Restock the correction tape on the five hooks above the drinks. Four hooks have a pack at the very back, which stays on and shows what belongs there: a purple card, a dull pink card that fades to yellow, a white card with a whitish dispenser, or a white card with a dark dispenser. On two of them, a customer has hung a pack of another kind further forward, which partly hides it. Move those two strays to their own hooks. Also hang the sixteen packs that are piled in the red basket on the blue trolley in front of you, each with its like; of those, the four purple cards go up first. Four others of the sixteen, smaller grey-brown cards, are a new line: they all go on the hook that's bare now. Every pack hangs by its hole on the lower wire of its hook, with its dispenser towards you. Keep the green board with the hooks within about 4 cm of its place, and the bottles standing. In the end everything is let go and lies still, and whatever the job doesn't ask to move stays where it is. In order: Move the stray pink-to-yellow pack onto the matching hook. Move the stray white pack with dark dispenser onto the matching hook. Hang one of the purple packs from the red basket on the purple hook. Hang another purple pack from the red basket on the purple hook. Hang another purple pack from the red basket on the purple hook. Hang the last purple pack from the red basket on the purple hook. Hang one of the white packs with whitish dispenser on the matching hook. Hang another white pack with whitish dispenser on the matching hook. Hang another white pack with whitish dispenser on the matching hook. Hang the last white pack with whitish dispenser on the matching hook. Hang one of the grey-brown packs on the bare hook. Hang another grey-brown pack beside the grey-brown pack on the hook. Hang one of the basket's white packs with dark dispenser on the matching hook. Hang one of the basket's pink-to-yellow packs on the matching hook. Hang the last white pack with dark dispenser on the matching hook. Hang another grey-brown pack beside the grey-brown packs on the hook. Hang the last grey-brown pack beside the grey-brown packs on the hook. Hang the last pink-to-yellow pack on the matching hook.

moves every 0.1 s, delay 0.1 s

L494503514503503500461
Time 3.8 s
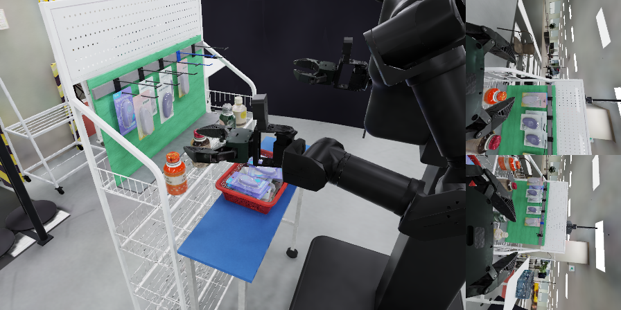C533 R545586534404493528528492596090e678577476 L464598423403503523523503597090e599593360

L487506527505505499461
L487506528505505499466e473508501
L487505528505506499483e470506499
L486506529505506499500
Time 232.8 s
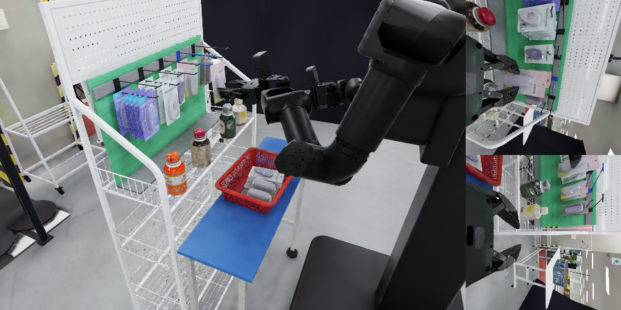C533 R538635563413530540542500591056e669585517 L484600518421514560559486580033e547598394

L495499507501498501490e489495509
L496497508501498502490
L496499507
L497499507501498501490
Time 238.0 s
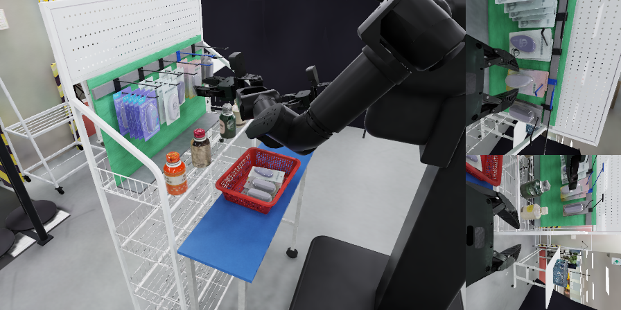C533 R538635563413530540542500591056e669585517 L463602531417509556554486583050e532588410

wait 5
R497503486499494493500 L510501493
R493507473499489487500 L520501486
R491504472500488489500 L527503480
R493504476499490491500 L528501478499500499500
R494504479499491491500 L529502477
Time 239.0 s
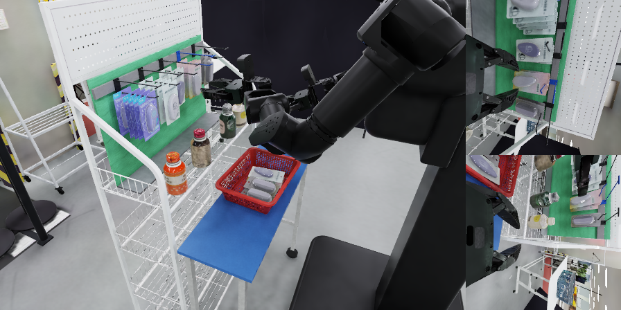C533 R536638555414543528530496595056e669582524 L471602525417510555554486583050e533590404

R495501486500494494500 L520500486
R495501485500494494500 L513503480
R495504481499492492500 L509503470498499499500
R493503479499491492500 L510506464498499499500
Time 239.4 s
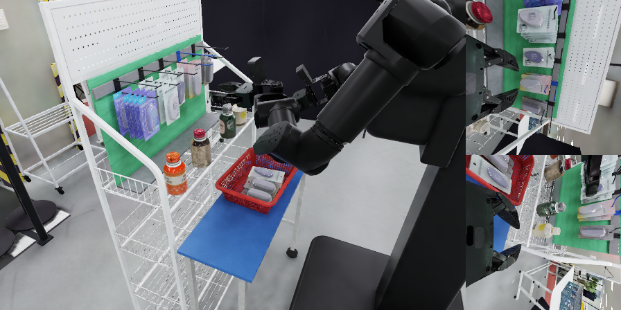C533 R535640548417553520519494598056e667581529 L478603516417511555553487583050e534591395

R495502486500494495500 L510502478
R495502485500494494500 L506504476499499499500
R496504482499492491500 L505503469498499499500
R493502480500491492500 L504506463497499499500
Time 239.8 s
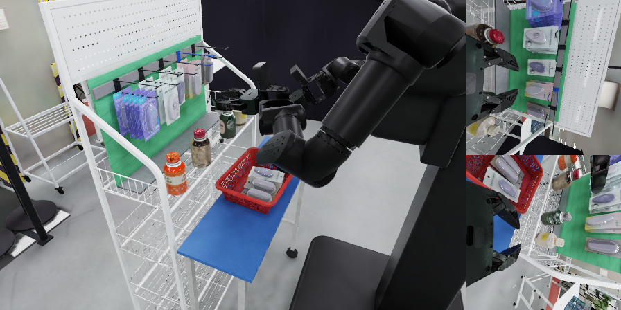C533 R533642541422561511509493599056e663581534 L481605505417513554552488584050e535591385

R495501487500494495500 L504504476
R496503484499494494500 L504504476499499499500
R495505482500492491500 L503505469
R493503479500491491500 L502508463498498499500
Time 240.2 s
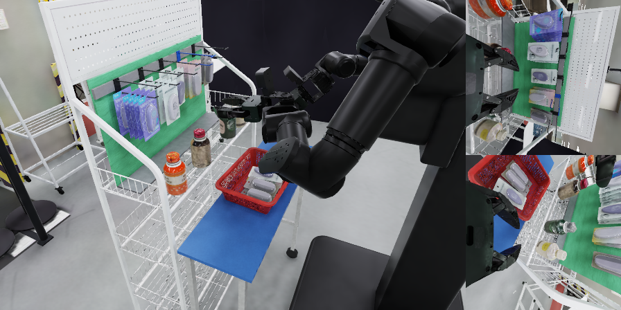C533 R531643535428570503498493600056e656581539 L482607493416515552551489585050e535589374

R495501486500494495500 L503505476
R497500494510487498500 L501505477499499499500
R500501498520478499500 L498508470498499499500
R499499499524474500500 L496512464497499499500
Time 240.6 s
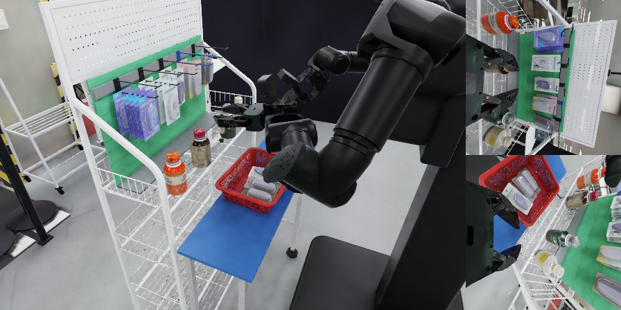C533 R530644531433574499481484597056e649580545 L483610481415517550549491586050e537586364

R501500496515482500500 L498507476e508494480
R501500497515482500500 L497508477499499499500e509494482
R500500498521476500500 L494510471499499499500
R501500498523473500500 L492513465498498499500
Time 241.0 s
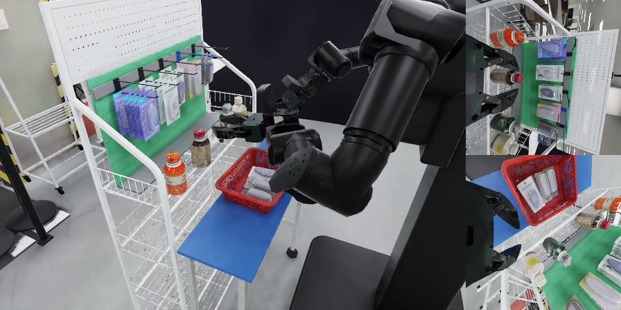C533 R530644531433574500454458578056e645571555 L482614470415519549549492587050e539582355

R501500497515483500500 L495509476
R502501498515483500500 L495510477498499499500
R501500499520477500500 L493511471
R502502500523474499500 L491514465497498499500
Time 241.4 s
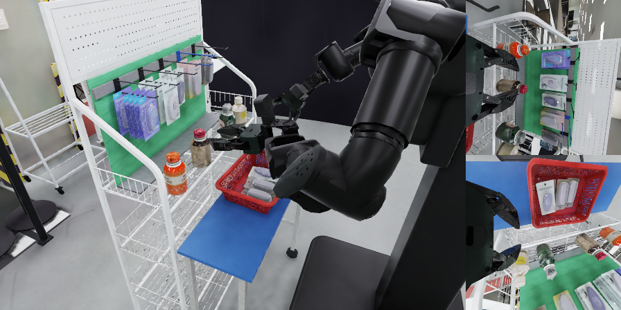C533 R529643530432574499434440546056e642565560 L480618459415521548547493588050e541577348

R501502500515483499500 L494510476498498499500
R502502500515483500500 L494509477498499499500
R500501501521477500500 L493511471
R503504500523475499500 L491515464497498499500e508487484
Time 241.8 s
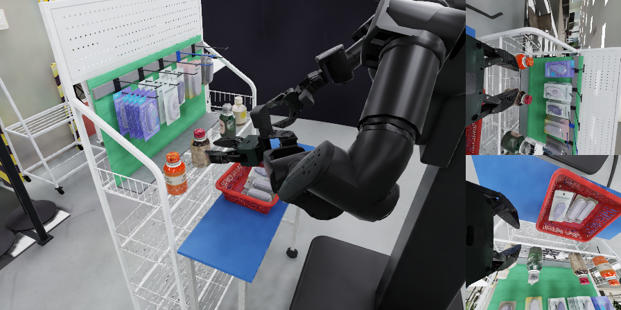C533 R529643530432574499426433507056e640561563 L477622448414524546546495589050e542572343

R501502501516484500500 L494511475e507493490
R502502502516483499500 L494509475
R501501501521477500500 L493510470498499500500
R501502503523475500500 L492515464496498499500
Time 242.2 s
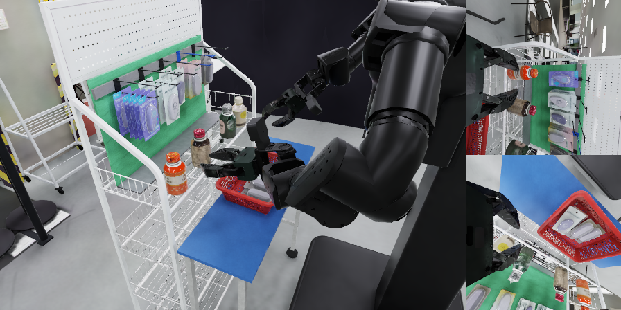C533 R529643530432574499431436466056e639558564 L475627437414525544545496589050e544568338

R502503501515483499500 L494510476
R499503494507491495500 L494510476498499499500
R496506483503493491500 L494512471498498499500
R492504477502493491500 L492515464497498499500
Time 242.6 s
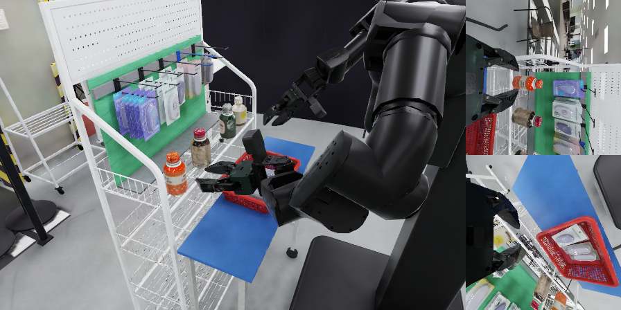C533 R530645528437578498439448440056e637557565 L472631426413528542543498590050e544564335

R494502487501496495500 L495511476
R493504481503495492500 L497504488
R493508473505492487500 L500500498
R490502475503493492500
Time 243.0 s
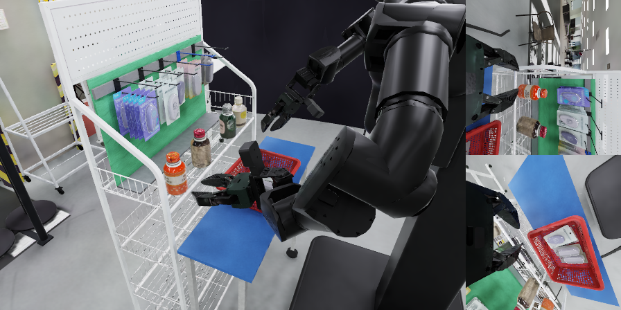C533 R528648519448585496438459433056e629562564 L471634419413529540542500591050e545561333

R492505480505495491500e475518489
R494510472506493487500e464523483
R491504475503494491500
R492504482505495492500
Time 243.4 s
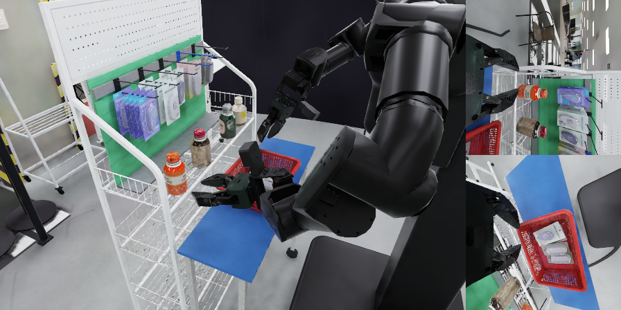C533 R526650509461592497439472426056e618570559 L471634418413529540542500591050e545561333

R495507479506494490500
R493506475504494490500
R495504490503497494500
R496503491502498496500
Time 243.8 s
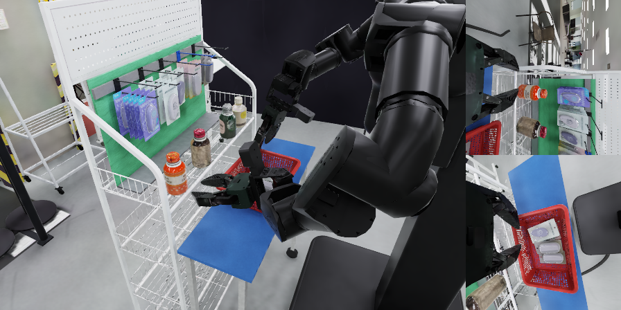C533 R522652500474597501443486419056e604574553 L471634418413529540542500591050e545561333

R498504490503497495500
R498503488502497495500
R498503493502498496500
R498503494502498496500
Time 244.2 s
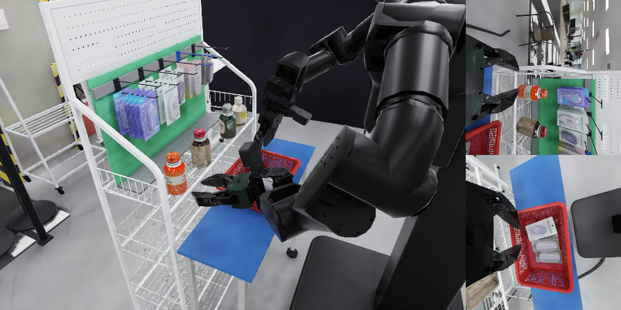C533 R521653496479598503445491417056e598576549 L471634418413529540542500591050e545561333

R499503493501498497500
R498503494501498497500
R499503494502498497500
R498501495502499498500
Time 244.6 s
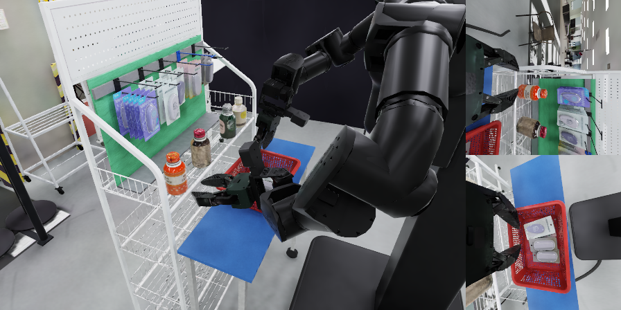C533 R521654493484599505447495416056e594576546 L471634418413529540542500591050e545561333

R500501498
hold
hold
hold
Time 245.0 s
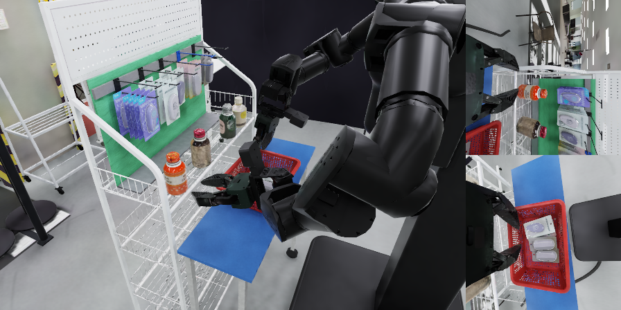C533 R520654492485599506447497415056e592576545 L471634418413529540542500591050e545561333

R508514502498500496500
R515527505497500492500
R518533507498501491500
R514534505498501493500
R512535503498500494500
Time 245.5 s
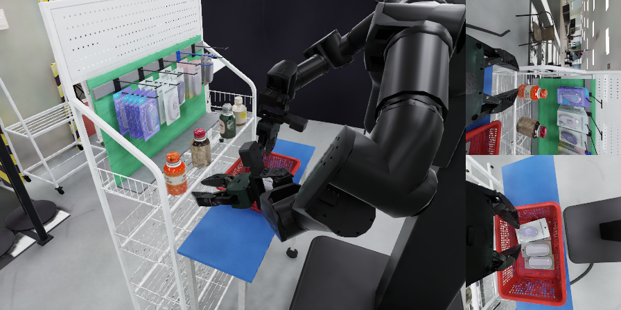C533 R525664494494600503447499415056e592577544 L471634418413529540542500591050e545561333

R508523503499500496500
R504518501
R501519499
R502520500
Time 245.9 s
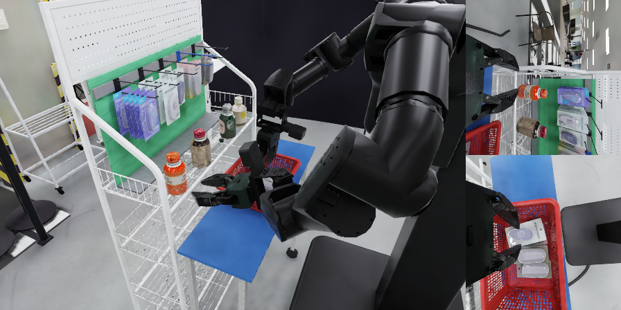C533 R527673494499600501447500415056e591579541 L471634418413529540542500591050e545561333

R502517501
R501509500500500500467
R501503500500500500467
R500501499500500500474
